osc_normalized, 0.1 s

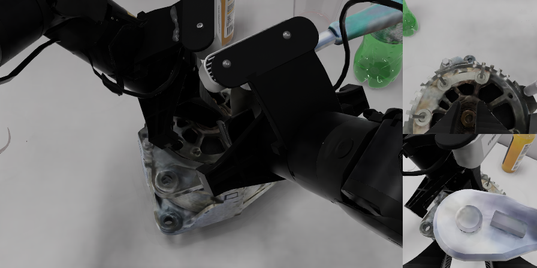R 315 -30 234, 62 38 -68, 54 -84 2, 25. L 385 -1 153, 2 -62 -79, -100 -3 -1, 14. Camera 3 -2 703, 54 2 -84, 2 -100 -1

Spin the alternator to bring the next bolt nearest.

[0.000, 0.000, 0.000, 0.000, 0.000, 0.000, 1.00, 0.000, 0.000, 0.000, 0.000, 0.000, 0.000, 1.00]
